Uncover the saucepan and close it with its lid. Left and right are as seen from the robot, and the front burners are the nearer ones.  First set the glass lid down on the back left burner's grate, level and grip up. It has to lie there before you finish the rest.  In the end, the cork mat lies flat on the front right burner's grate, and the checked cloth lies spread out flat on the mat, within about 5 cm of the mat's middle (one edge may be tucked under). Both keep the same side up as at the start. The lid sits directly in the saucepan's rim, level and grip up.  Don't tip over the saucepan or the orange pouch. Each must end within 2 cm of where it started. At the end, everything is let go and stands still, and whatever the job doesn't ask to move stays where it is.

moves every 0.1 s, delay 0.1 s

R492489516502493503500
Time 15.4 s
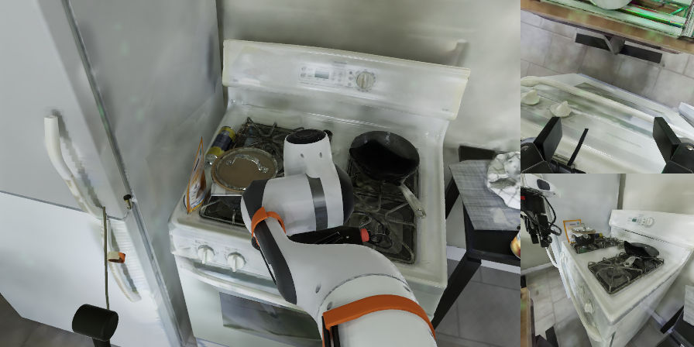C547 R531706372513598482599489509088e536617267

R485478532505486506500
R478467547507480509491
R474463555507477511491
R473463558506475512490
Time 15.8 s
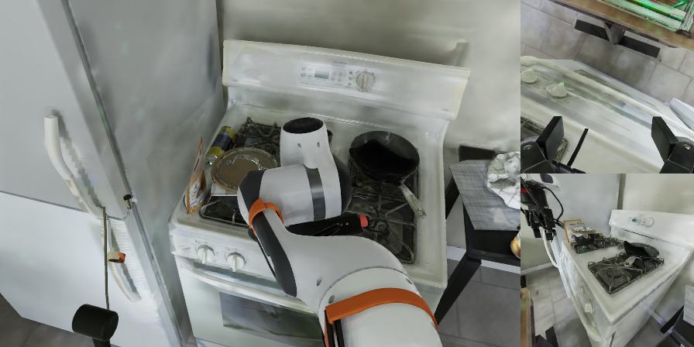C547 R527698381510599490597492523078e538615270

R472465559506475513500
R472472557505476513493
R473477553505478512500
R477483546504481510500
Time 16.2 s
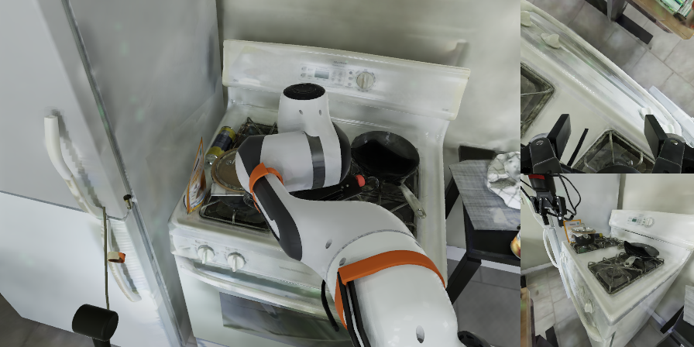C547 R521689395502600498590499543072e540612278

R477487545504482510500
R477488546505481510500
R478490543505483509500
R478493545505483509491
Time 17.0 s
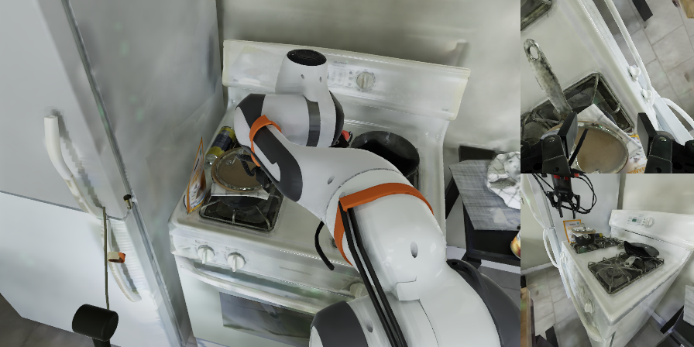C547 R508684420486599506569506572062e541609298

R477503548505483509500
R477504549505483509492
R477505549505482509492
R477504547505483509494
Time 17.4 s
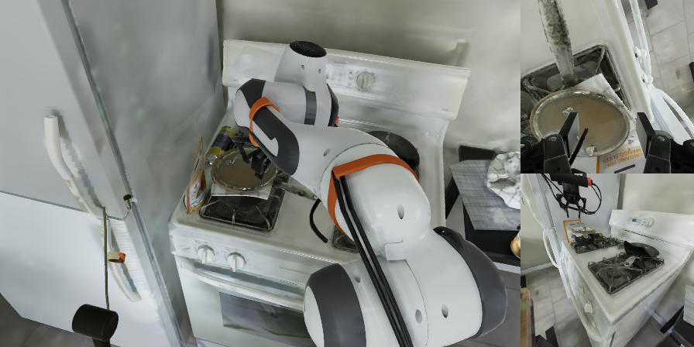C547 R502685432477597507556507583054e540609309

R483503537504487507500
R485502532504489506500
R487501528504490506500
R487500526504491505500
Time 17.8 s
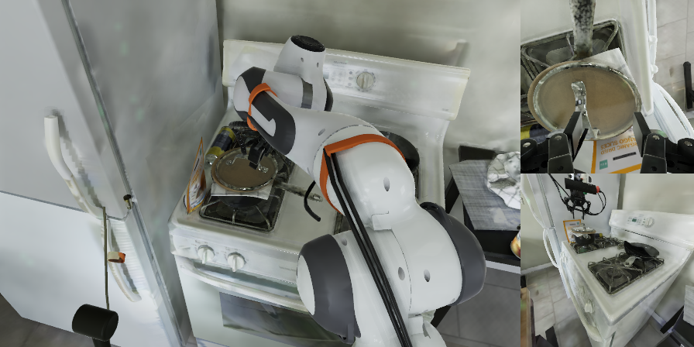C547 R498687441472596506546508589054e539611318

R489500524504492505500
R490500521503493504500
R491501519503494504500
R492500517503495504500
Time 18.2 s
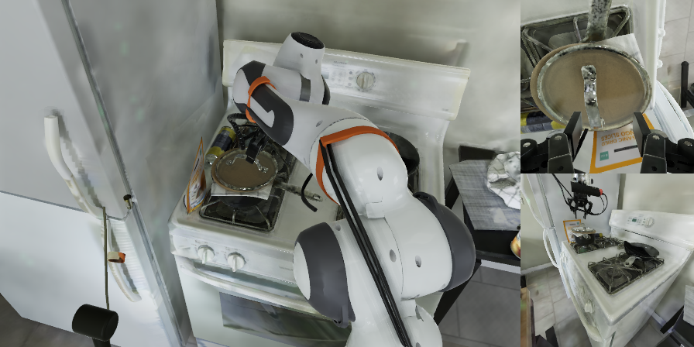C547 R496687445469595507540507591054e538612322

R493500515503495504500
R493500515503495504500
R494500514502496504500
R495500512502497503500
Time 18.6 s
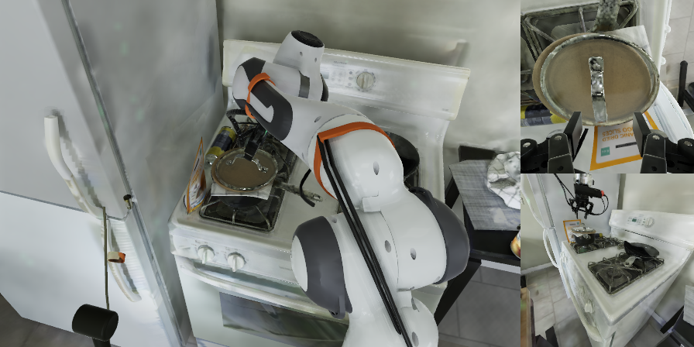C547 R494687448467594507536506593054e538613326

R496500509502498503500
R497500506502498502500
R498499505502498502500
R498499505
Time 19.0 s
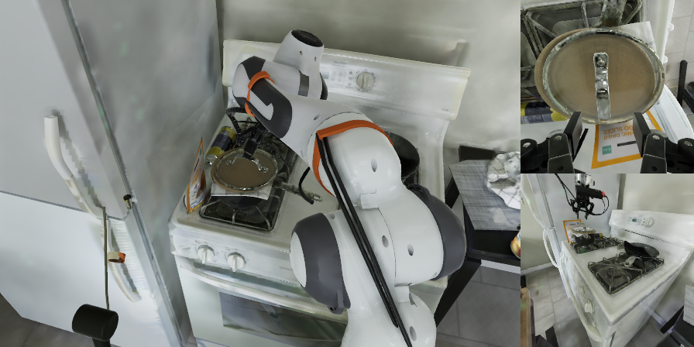C547 R494688449466594506536506593054e537613327

R498499505
R498499504
R499500503
R499500502
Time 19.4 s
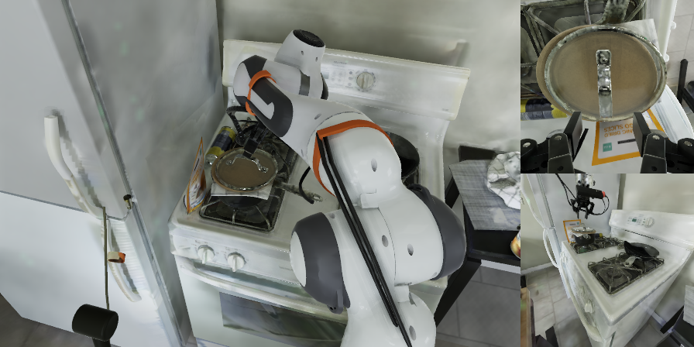C547 R494687450465593507534506594054e537613327

hold
hold
hold
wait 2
R497508500499501500488
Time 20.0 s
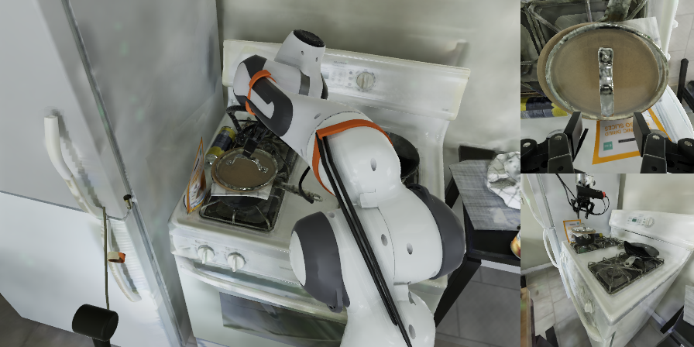C547 R493687450465593508534505594054e537613327

R495515501499501500488
R493520501499501500491
R493521501
R494519499
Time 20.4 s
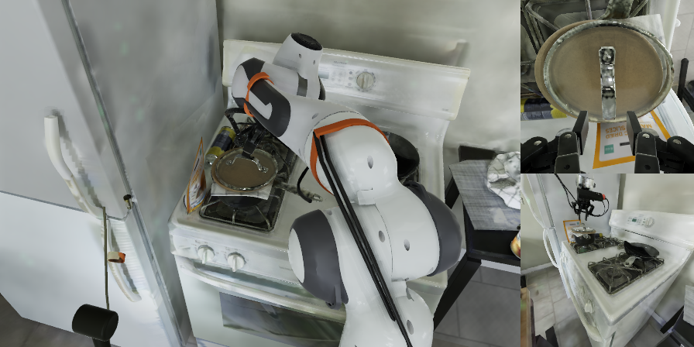C547 R492690451465593507534506594041e537614329

R495516497
R496513496
R497511495499500499500
R497511495
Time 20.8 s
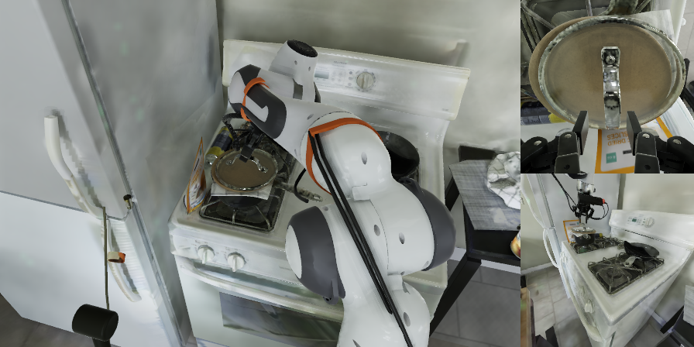C547 R491695452465593507534506594041e536615331

R497511495
R498509495
R499506495
R499504495
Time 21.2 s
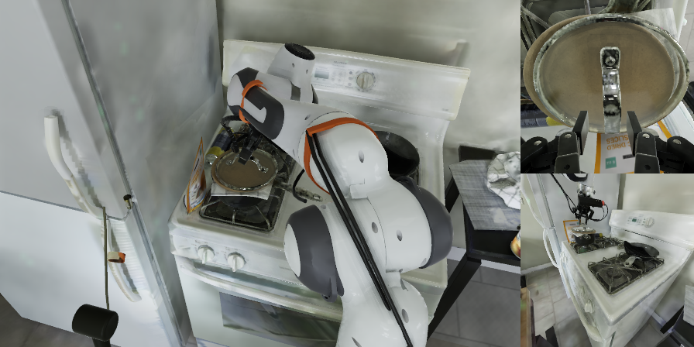C547 R490697452465593506534507594041e536615332

R500503495
R500503495
R500503495
R500503495
R501501495
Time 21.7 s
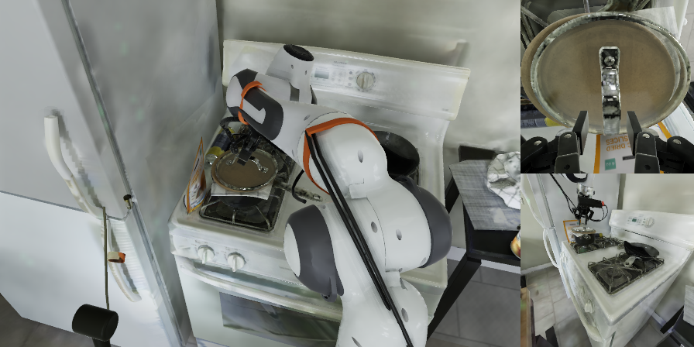C547 R489698452465593506534507594041e536615332

R503500496
R504498497
R504497497
R503498498
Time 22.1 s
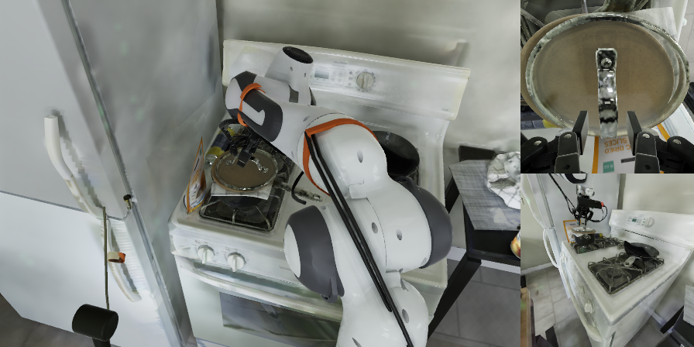C547 R489698452465593506534507594041e536615332

R501499498
hold
hold
hold
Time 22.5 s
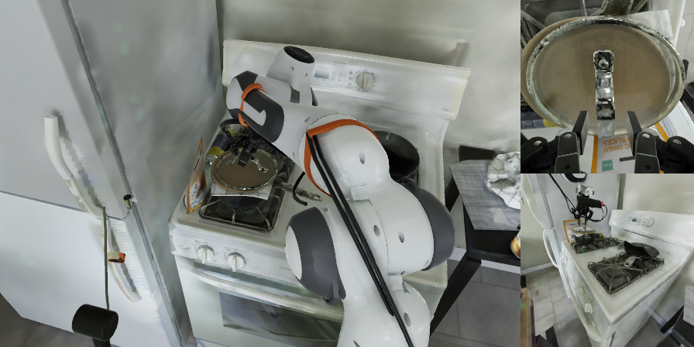C547 R489697451465593506534507594041e536614331

hold
hold
hold
hold
hold
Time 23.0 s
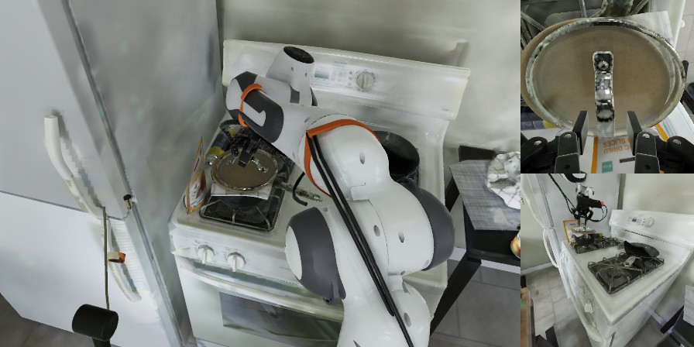C547 R490698451465594506534507594041e536614331

R500500501500500500460
R500500501500500500460
R500500501500500500461
R500500501500500500471
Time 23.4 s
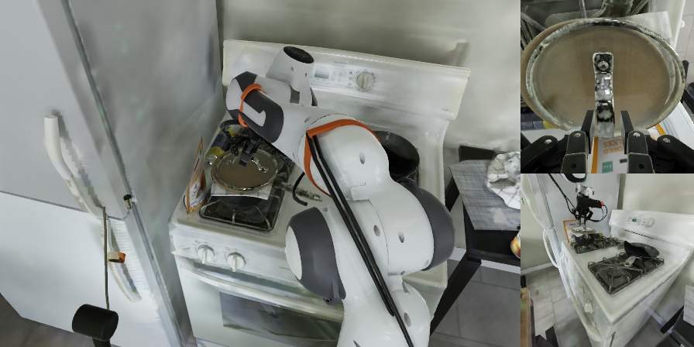C547 R490698451465594506534507594020e536614331

R500500501500500500480
R500500501500500500483
R500500501500500500483
R500500501500500500483
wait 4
R500482504501508500490
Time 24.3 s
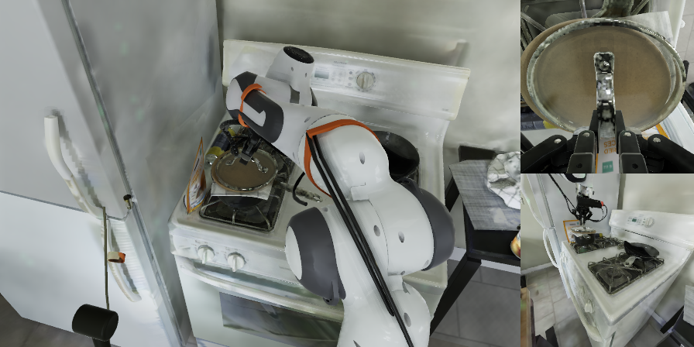C547 R490698451465594506534507594017e536614330

R501464507502515500490
R504462520503519501490
R506464531504520501490
R506473534503517501490
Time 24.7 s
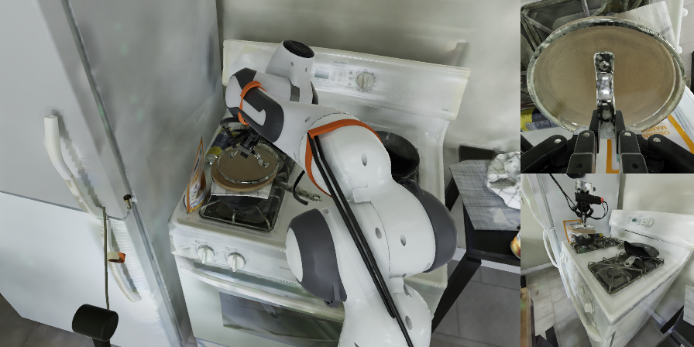C547 R491692454467594512547505588017e536614330

R509485541503517501490
R510494548502517501490
R510498553502517501490
R510500556502517501490
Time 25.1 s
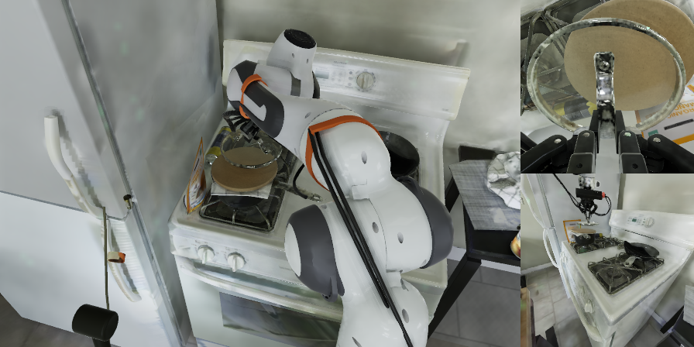C547 R494688464470593520562503579017e536615333

R510499558503517501490
R509498558503517501490
R509497558503517501490
R509496558503517500490
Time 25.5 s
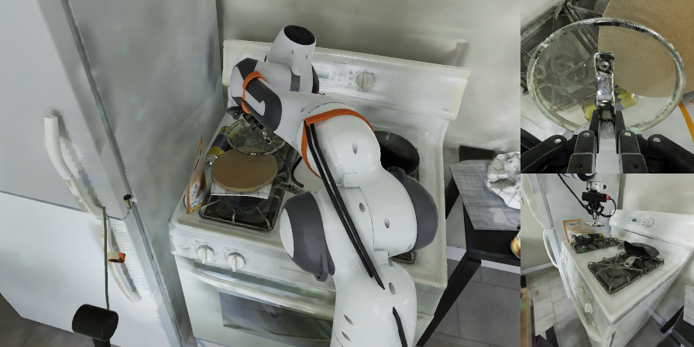C547 R497690478473593527575502566017e535620342

R509496558503517500490
R508499558503517500490
R507503558503518500490
R505504553503516500490
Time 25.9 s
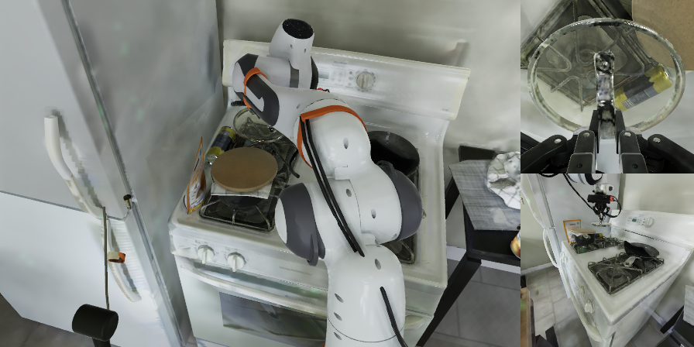C547 R502691494479592533587501550017e533628353

R503514547503513500490
R502523542503509500490
R502527535503507499490
R501534527502504499490
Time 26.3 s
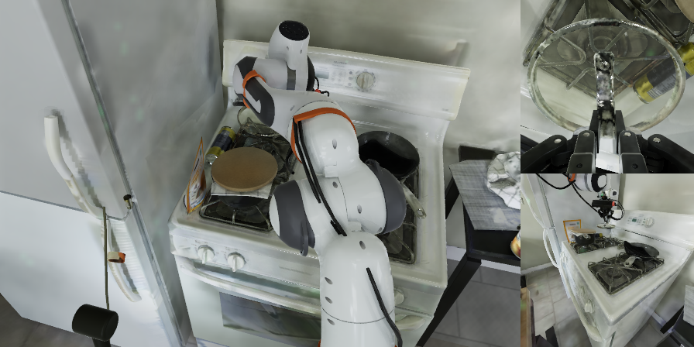C547 R503697504482591537591502540017e532635360

R499537520
R498537514
R498526510
R498522507
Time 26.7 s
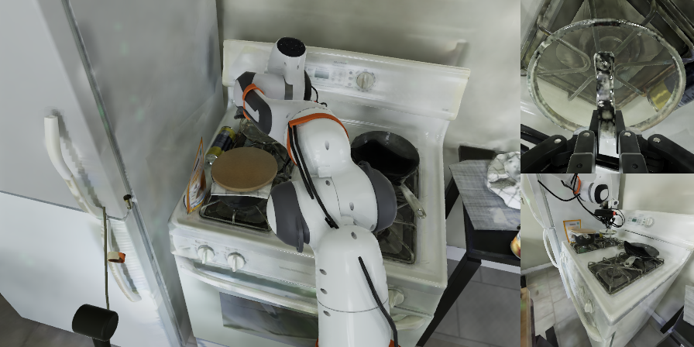C547 R504711509484591538593501538017e531641366

R497517505
R497515504
R497514502
R497512501
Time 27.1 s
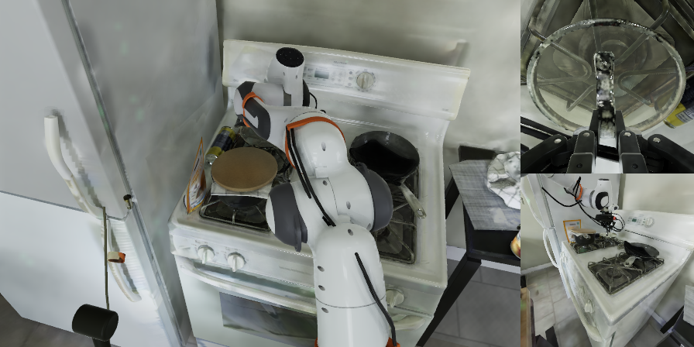C547 R504716510484591538593500537017e530644368

R497510500
R497508500
R497507500
R496507499
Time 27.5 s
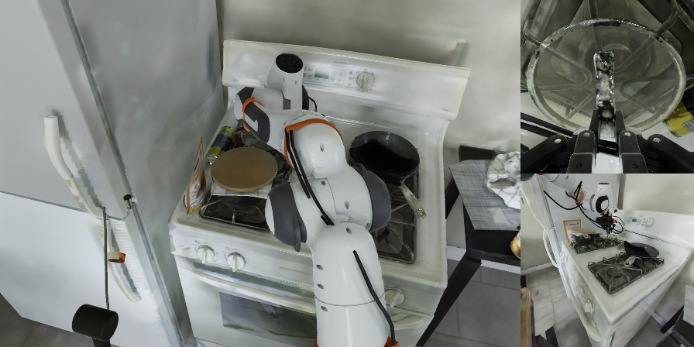C547 R505721511485591538593500537017e530645369

R496507499
R496504499
R497501499
R497501498
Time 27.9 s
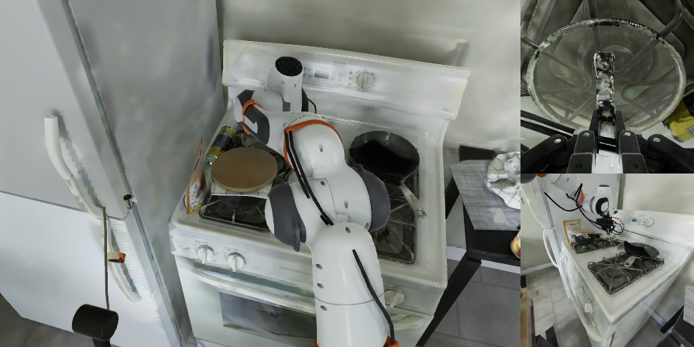C547 R505722511485591538593500537017e530646369

R497501498
R497501498
R497501498
R497501498
R497501498
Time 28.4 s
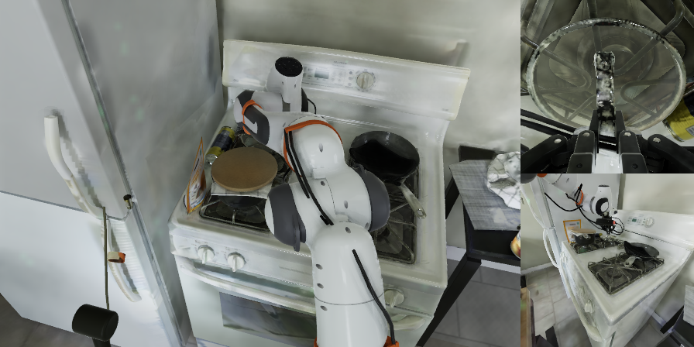C547 R504722511485591539593500537017e530646369

R498501497
R499500497
R499500497
R500500497
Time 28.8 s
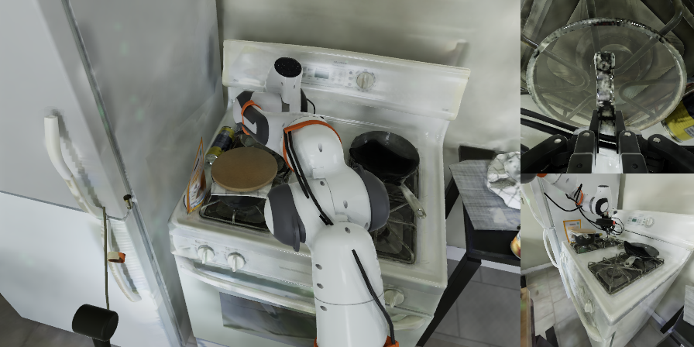C547 R504722511485591539593499538017e530646369

R500500498
R500500498
R500500498
hold
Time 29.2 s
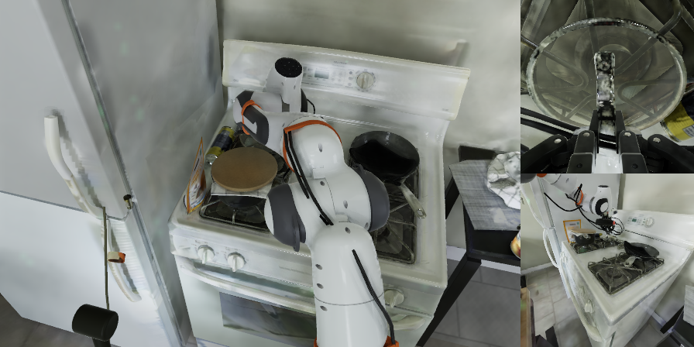C547 R503722511484591539592500538017e530646369

hold
hold
hold
hold
R501500500500500500528
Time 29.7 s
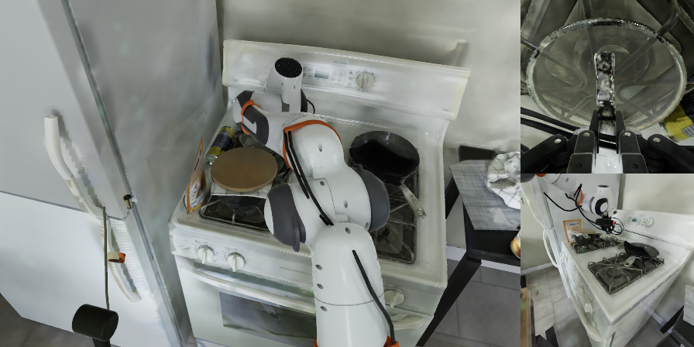C547 R503722511484591539592500538017e530646369

R501500500500500500528
R501500500500500500528
R501500500500500500519
R501500500500500500510
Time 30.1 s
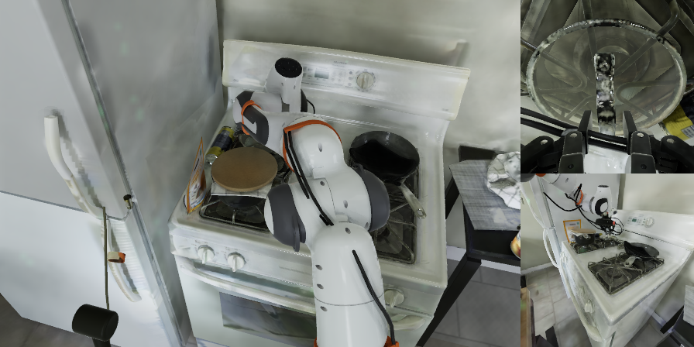C547 R503723511484591539593500538038e530646369

hold
hold
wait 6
R505480490
R510460480
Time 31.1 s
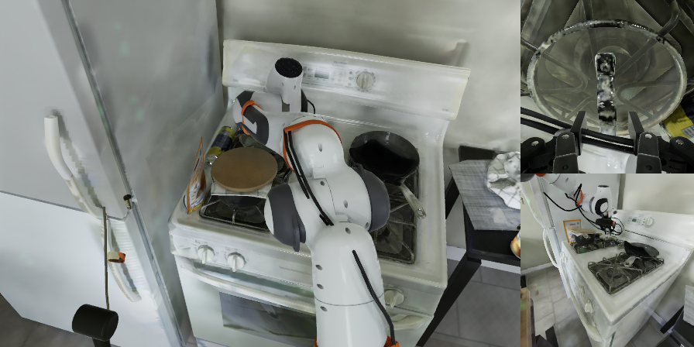C547 R504722510484591539593500538045e530644368

R512456474496499506500
R512461469491498512500
R513474468487498518500
R514484470485497521500
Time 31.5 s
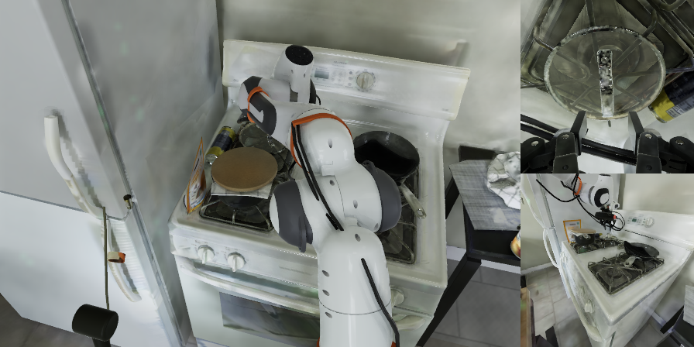C547 R507710504476591534592510538045e534638364

R513490473485497522500
R512491475485497522500
R510489478486497522500
R509486480486497523500
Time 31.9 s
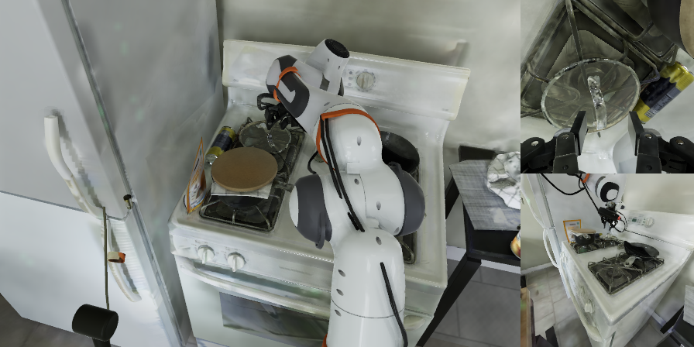C547 R511708496458588521587533537045e541636362

R510484482486497523500
R511485484486497523500
R513487486486497523500
R513489487487497523500
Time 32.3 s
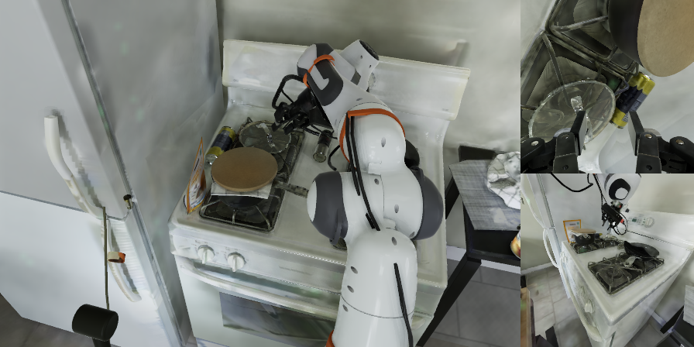C547 R514702486436577505574559531045e549637363

R515489488487497524500
R516489488486497524500
R516489487486498524500
R517490486486498523500
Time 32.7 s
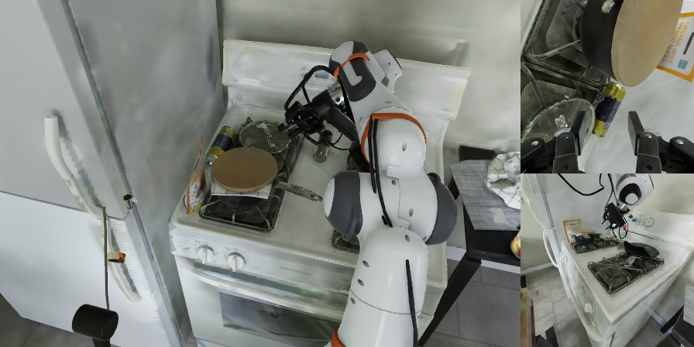C547 R517699479420560493557579524045e557642365

R516492485485498523500
R514493485484498523500
R512497481485499521500
R510502477485499518500
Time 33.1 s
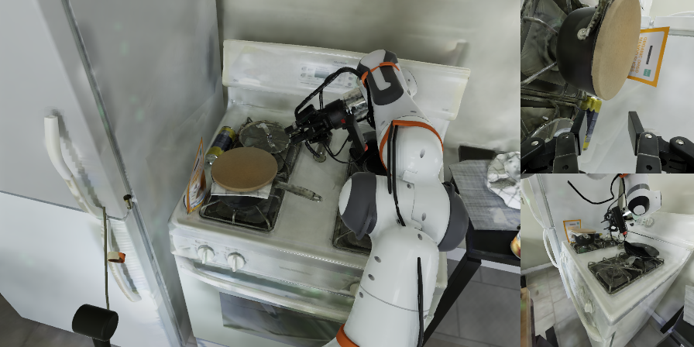C547 R520697473410542485539591516045e563646367

R504509477489500512500
R500512478492500507500
R497512481495500503500
R496509483497500501500
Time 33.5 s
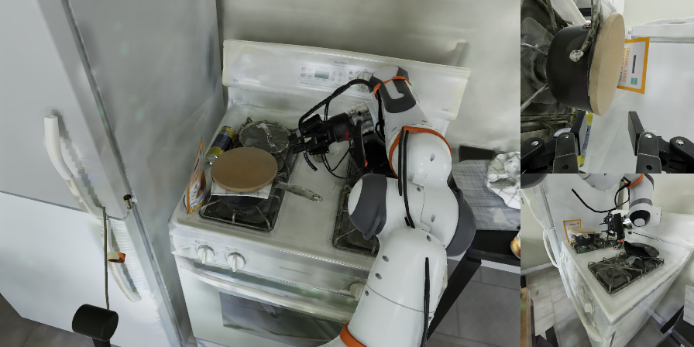C547 R519701466406528481527596507045e567648367

R498506485
R501505488
R502505491
R503506494499503499500
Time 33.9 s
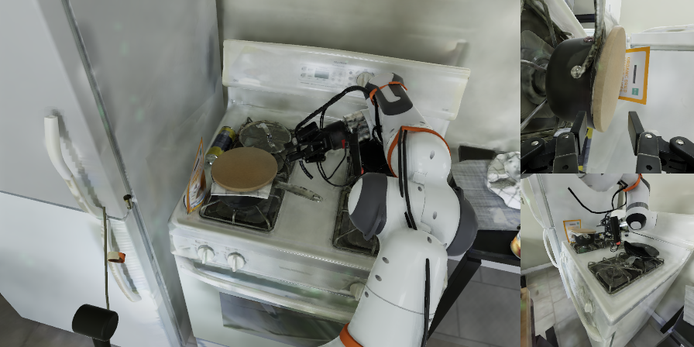C547 R517703462406527479526596506045e566646366

R503507495500503499500
R503507495500503499500
R504505497500503499500
R504503500500503498500
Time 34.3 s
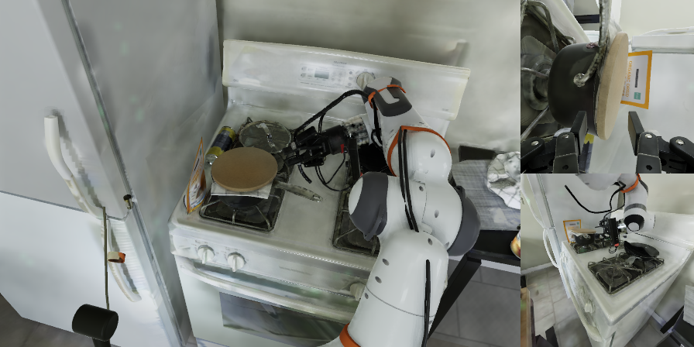C547 R517705460406526479525597506045e566644364

R505501502500503498500
R506500503500503498500
R506501503
R506501503
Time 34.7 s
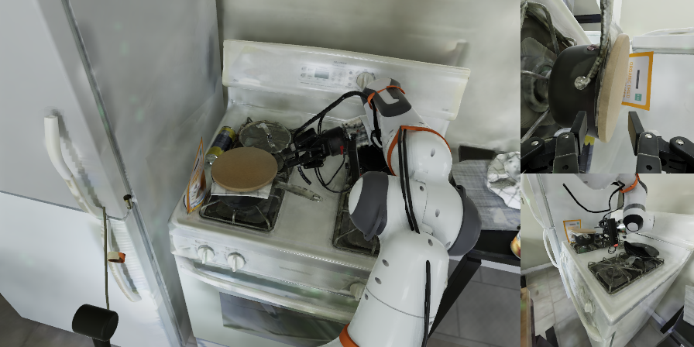C547 R516705459406527480526596506045e566643364

R505501503
R503500502
hold
hold
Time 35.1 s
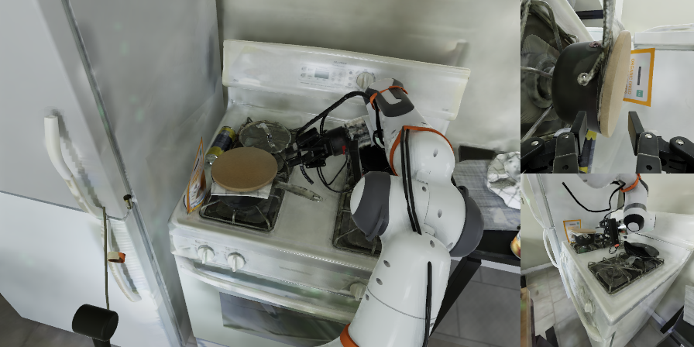C547 R518705460406527482527596506045e566643363

hold
hold
hold
hold
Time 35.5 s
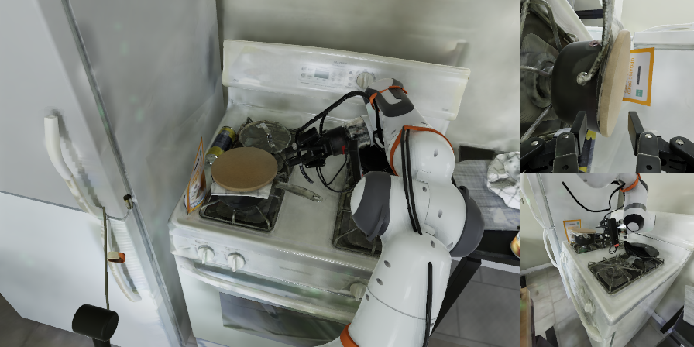C547 R518705460406527482527596506045e566642363

hold
R494503498499499499495
R489504497499499499495
R485505496
R484506496
R486505496
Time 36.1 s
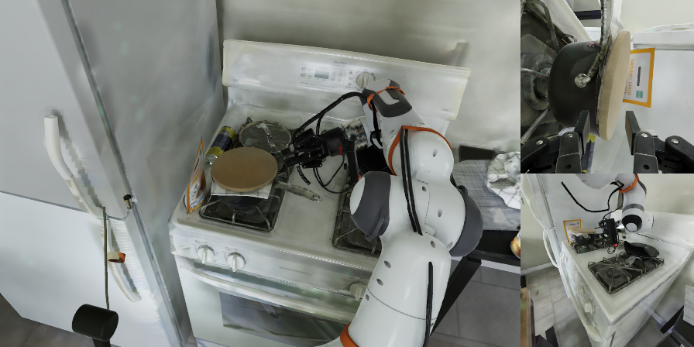C547 R515706460406527481526596505039e566642363

R487504496
R489503497
R489503497
R490503497
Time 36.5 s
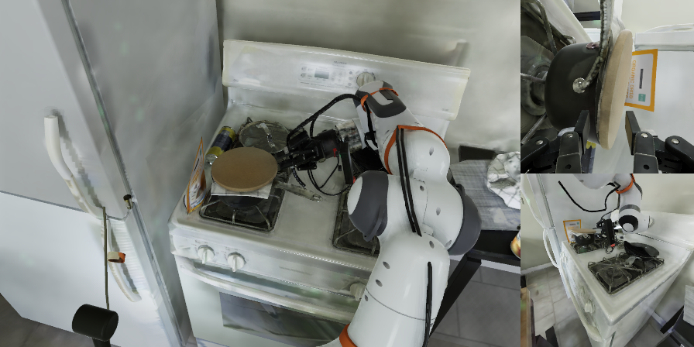C547 R511707459406527481527596505039e565641363

R492502498
R494501499
R497500500
R498499501
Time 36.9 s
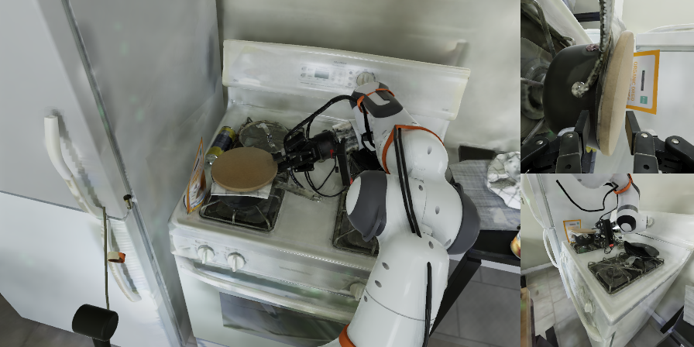C547 R510708458406528480528596504039e564641362

R498499501
hold
hold
hold
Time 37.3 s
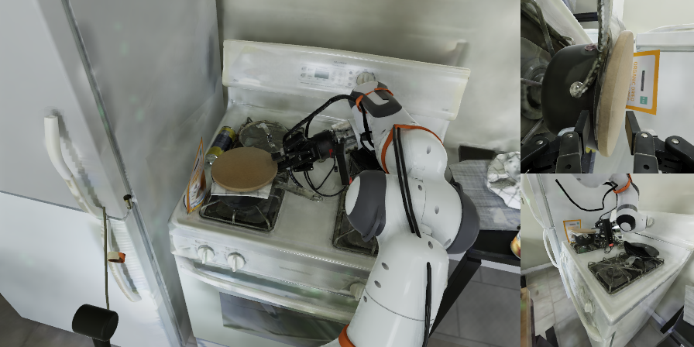C547 R509707458406528480528596505039e564640362

hold
hold
hold
hold
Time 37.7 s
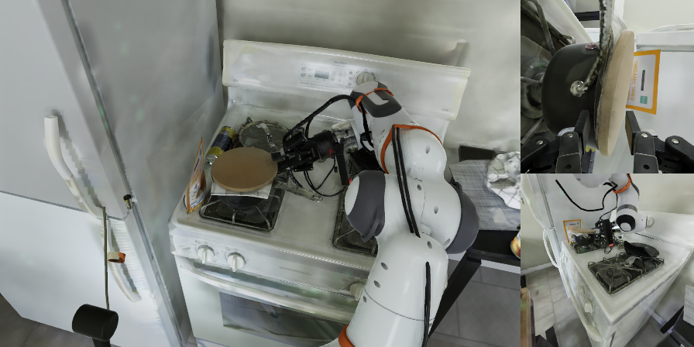C547 R509707458406528481528596506039e564640362

hold
hold
R500500499500500501460
R500500499500500501460
